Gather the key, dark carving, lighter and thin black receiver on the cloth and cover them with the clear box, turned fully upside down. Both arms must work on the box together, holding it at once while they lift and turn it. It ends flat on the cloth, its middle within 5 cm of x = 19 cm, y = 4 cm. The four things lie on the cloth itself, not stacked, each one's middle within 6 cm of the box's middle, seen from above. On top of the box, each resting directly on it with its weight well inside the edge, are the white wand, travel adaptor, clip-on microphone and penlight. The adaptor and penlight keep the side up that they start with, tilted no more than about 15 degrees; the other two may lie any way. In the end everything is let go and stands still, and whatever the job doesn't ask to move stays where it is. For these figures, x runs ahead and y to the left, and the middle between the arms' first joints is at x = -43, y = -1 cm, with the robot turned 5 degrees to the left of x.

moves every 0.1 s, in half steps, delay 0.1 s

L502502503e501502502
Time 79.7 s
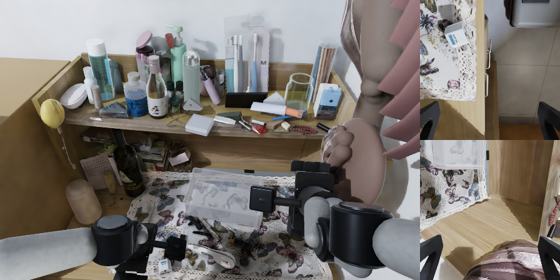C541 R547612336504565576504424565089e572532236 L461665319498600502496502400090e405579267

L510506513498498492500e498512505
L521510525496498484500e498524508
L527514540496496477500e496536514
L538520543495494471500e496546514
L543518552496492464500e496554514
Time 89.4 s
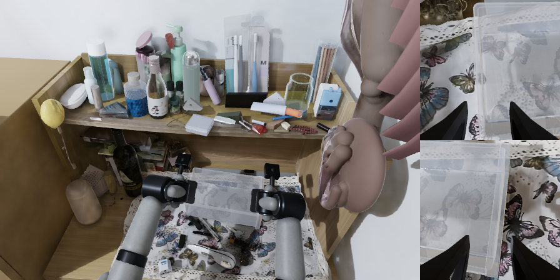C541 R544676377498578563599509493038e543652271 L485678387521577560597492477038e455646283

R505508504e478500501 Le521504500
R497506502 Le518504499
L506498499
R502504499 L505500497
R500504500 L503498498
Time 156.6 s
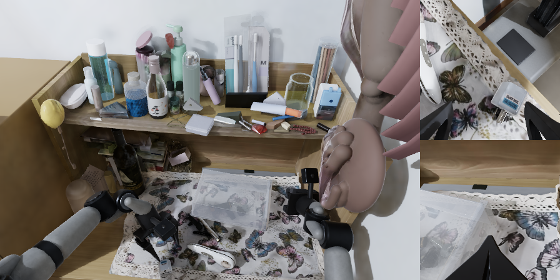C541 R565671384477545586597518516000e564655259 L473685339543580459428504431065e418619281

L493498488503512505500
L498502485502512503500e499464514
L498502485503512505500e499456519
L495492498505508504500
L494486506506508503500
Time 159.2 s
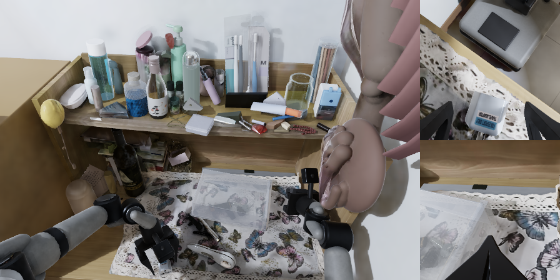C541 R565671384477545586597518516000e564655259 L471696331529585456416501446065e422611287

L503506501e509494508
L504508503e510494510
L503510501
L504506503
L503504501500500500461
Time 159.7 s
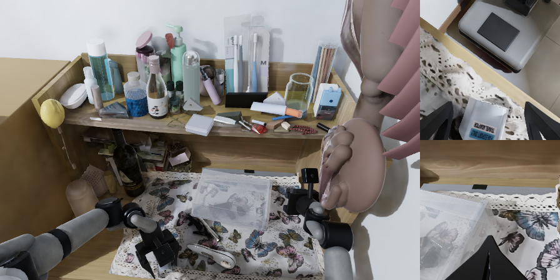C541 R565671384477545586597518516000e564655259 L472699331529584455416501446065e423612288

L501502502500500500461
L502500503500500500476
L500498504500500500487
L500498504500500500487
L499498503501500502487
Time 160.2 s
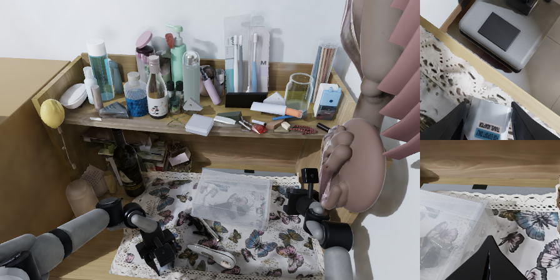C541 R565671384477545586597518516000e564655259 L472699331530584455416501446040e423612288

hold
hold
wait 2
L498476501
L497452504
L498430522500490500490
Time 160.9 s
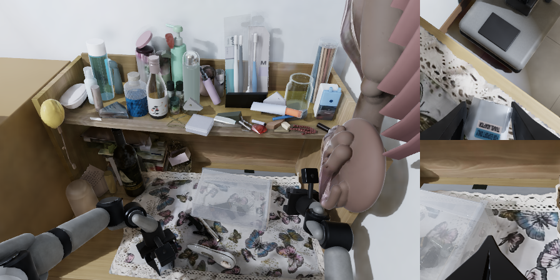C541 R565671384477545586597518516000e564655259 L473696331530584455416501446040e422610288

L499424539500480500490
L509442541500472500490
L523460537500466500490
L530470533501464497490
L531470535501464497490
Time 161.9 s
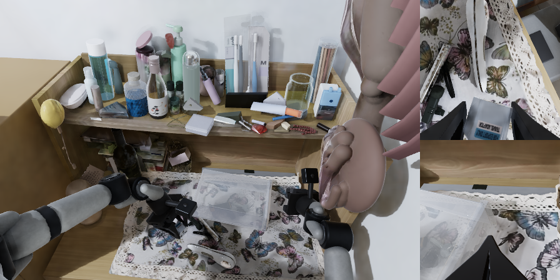C541 R565671384477545586597518516000e564655259 L484676351550584480462501407040e419598287

L538482536501464497490
L540484535501466497490
L538486536501464497490
L538488536501464497490
L539488537501464497490
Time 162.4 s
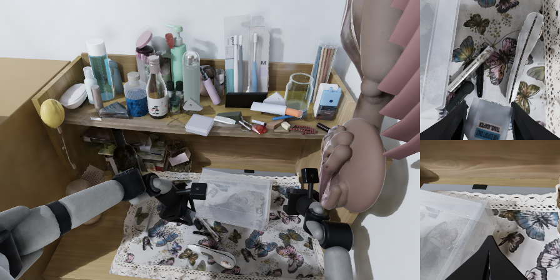C541 R565671384477545586597518516000e564655259 L491674359554584496492501400040e421598289

L540486539501464497490
L541486541501464497490
L542488538500464496490
L542490538500464496490
L536498535499462498490
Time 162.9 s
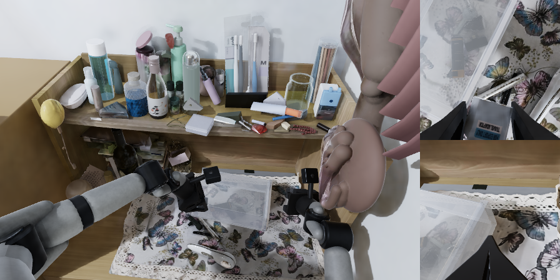C541 R565671384477545586597518516000e564655259 L500670370553584516525502403040e427602294

L535500533499462498490
L537500534500464496490
L537500537500464496490
L536504535498462497490
L539502533498462497490
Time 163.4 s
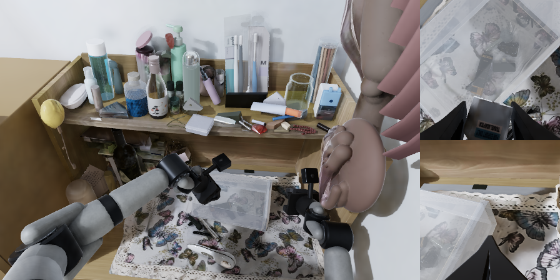C541 R565671384477545586597518516000e564655259 L507670380545583534557503418040e437610298

L543504531498464497490
L539506529496466497490
L529506516496480497490
L522514506498490497490
L508524507499492498490
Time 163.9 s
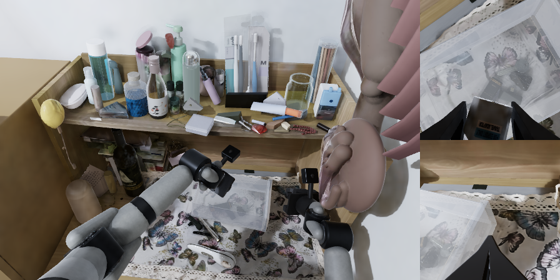C541 R565671384477545586597518516000e564655259 L515670387536582544576501435040e451617301

L502528508499492498490
L505520509
L508510509502496499490
L504506507e514516497
L503506505e511516496
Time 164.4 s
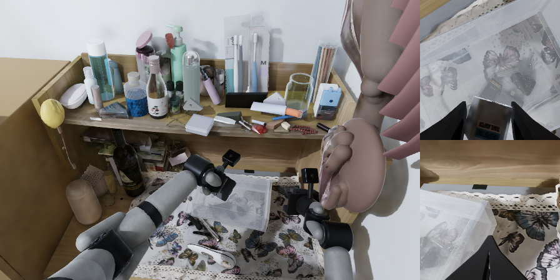C541 R565671384477545586597518516000e564655259 L515675389533582546580502439040e455619301

L505512497
L507514496
L504514500
L504512500499500498517
L506506499499500498517
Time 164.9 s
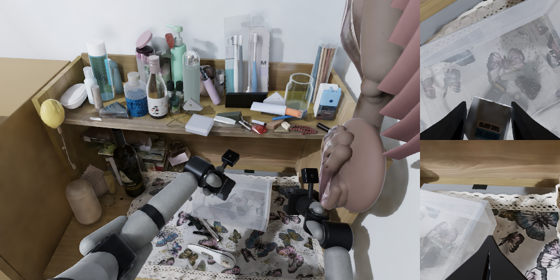C541 R565671384477545586597518516000e564655259 L515677389533583546580501440042e456621300

L506502499502500499513
L504502500
hold
hold
hold
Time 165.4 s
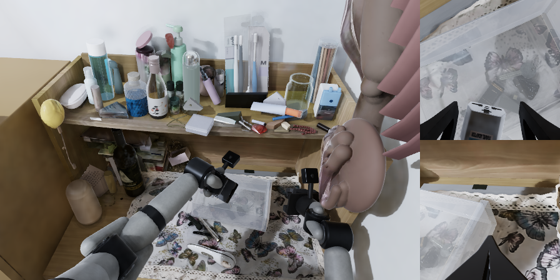C541 R565671384477545586597518516000e564655259 L516678389534582545580500440056e456621300

hold
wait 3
L499474498
L497446495
L493440479498514497500
L480446472501526497500
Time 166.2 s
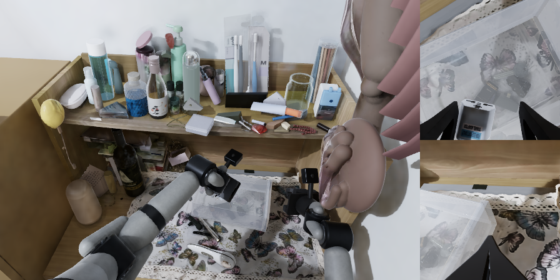C541 R565671384477545586597518516000e564655259 L517672387536582545578500438056e454621300

L471480461499534498496
L475500456497534499500
L475510456499534498500
L476506461501534497500
L477502463503536496500
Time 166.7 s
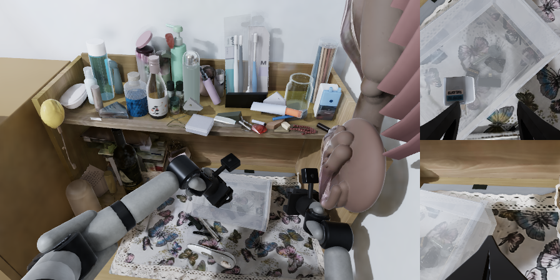C541 R565671384477545586597518516000e564655259 L514669375552580530553497415052e438614297

L477504463503536498500
L479508459502536499500
L480510461501534497500
L480508461501534497500
L479510459501536497500
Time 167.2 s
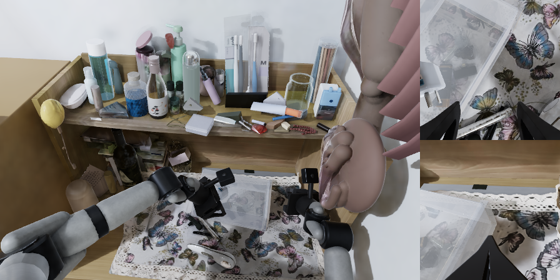C541 R565671384477545586597518516000e564655259 L511672365561578515526498403052e429609293

L481514458501536497500
L479516459501534497500
L478522457501534497500
L476528458499534498500
L477534460497532499500
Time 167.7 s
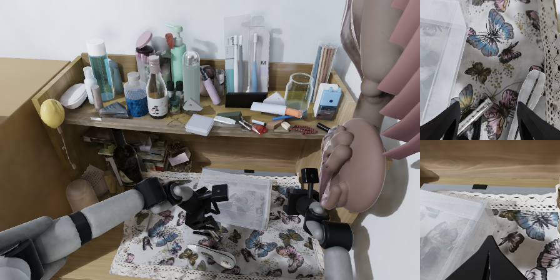C541 R565671384477545586597518516000e564655259 L508675354566575493489501401052e424607290

L482532464498528501500
L484526472500522500500
L489514485500510500500
L489514488497508499500
L489514488498510501500
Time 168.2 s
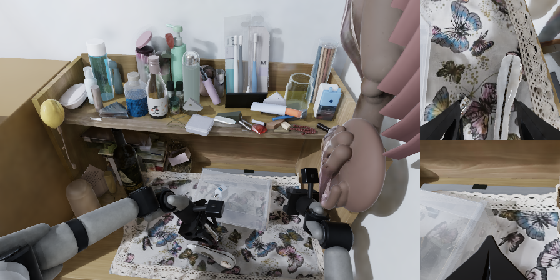C541 R565671384477545586597518516000e564655259 L506680348565574482472501404052e423609289

L489516488498510501500
L494508490500510500500
L496508489499508498500
L495508491499508498500
L492510491498508501500
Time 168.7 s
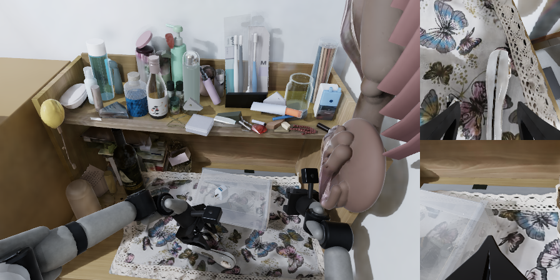C541 R565671384477545586597518516000e564655259 L505683345564574478465502406052e423610289

L493508492498508501500
L498502497
hold
hold
L497498502
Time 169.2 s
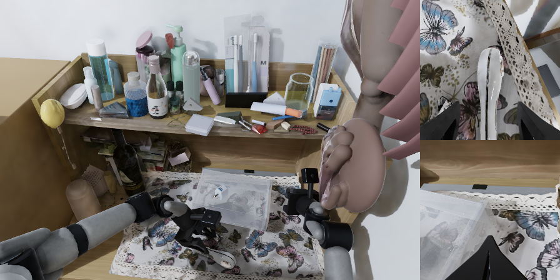C541 R565671384477545586597518516000e564655259 L504684343563574475461501408052e424611289

L497498502
L497498504
L497498504
hold
hold
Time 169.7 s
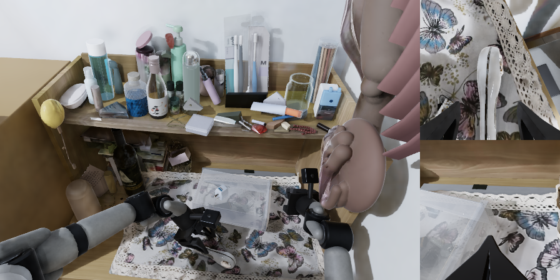C541 R565671384477545586597518516000e564655259 L504684343562574474461501408052e424611289

hold
L505520497
L510538494
L515544489
L516536491
L511528496
L510524497
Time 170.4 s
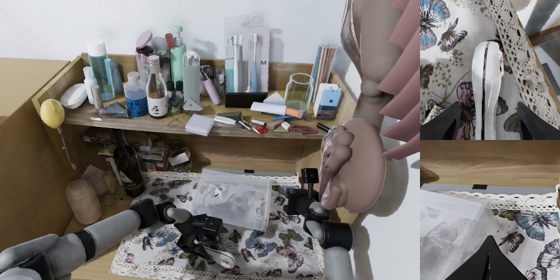C541 R565671384477545586597518516000e564655259 L506692342562574473461500408052e427616289

L507520496
L506514499
L504508500
L504508500
L505512502
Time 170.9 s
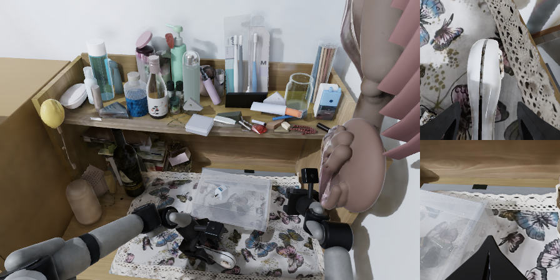C541 R565671384477545586597518516000e564655259 L507695341562574473460500408052e428618289

L504514500
L504512500
L503506501502498499461
L504502503502498499461
L503502501502498499476
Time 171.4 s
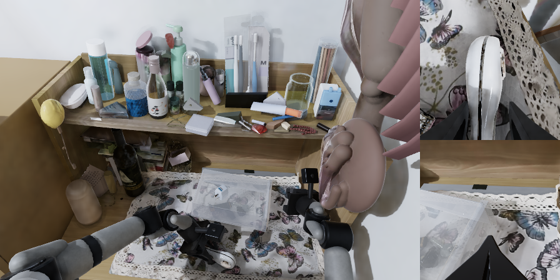C541 R565671384477545586597518516000e564655259 L507698341562574474461500408031e429619289

L503502501500498500488
L501502502500498500489
L502500499500500500489
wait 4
L498478501
L497454502
L486428515500494500490
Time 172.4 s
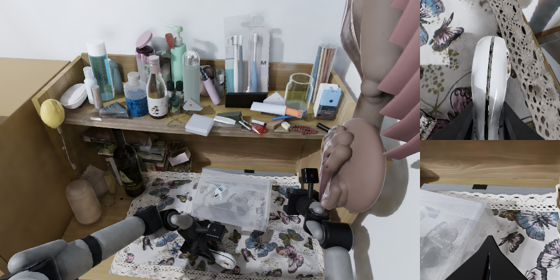C541 R565671384477545586597518516000e564655259 L508696341562574474461500408025e428618289

L470414533501488502490
L474418547501476502490
L486424556501466502490
L496430558502464499490
L500432557502464499490
